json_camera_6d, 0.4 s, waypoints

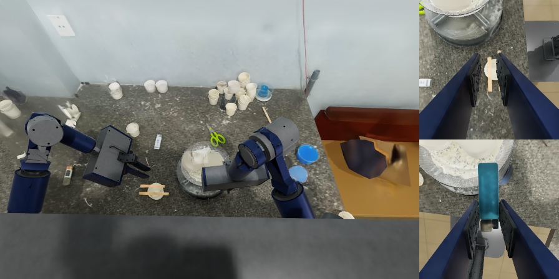R 49 145 618, -7 40 91, 99 -9 12, 22. L -216 109 661, 52 48 71, -1 83 -55, 18. Base. Head 0 57. Camera 780, 2 -54 -84
{"right": {"position": [0.049, 0.145, 0.618], "rotation": [-0.125, -0.914, 0.387, 0.989, -0.086, 0.117], "gripper": 0.022}, "left": {"position": [-0.216, 0.109, 0.661], "rotation": [0.855, -0.279, -0.437, -0.011, 0.834, -0.552], "gripper": 0.018}, "base": [0.000, 0.000, 0.000], "head": [0.000, 1.000]}

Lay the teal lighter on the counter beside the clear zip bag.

{"right": {"position": [0.033, 0.127, 0.624], "rotation": [-0.538, -0.807, 0.244, 0.823, -0.440, 0.360], "gripper": 0.000}, "left": {"position": [-0.168, 0.089, 0.637], "rotation": [0.830, -0.293, -0.475, -0.017, 0.838, -0.545], "gripper": 0.017}, "base": [0.000, 0.000, 0.000], "head": [0.000, 0.998]}
